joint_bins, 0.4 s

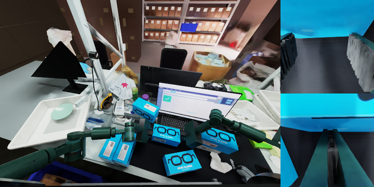R joints -84 41 59 -113 58 72 -25, 320 -301 64, 1 35 -94, 97 -24 -8, 0. L joints 45 99 -13 -63 -32 54 21, 378 -79 54, 20 -48 -85, -91 23 -35, 51. Torso joints 14. Base. Camera 56 1 810, 72 0 -70, -1 -100 0

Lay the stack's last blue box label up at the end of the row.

141 135 123 134 128 140 119 0 127 129 124 121 127 148 117 159 128 128 128 128
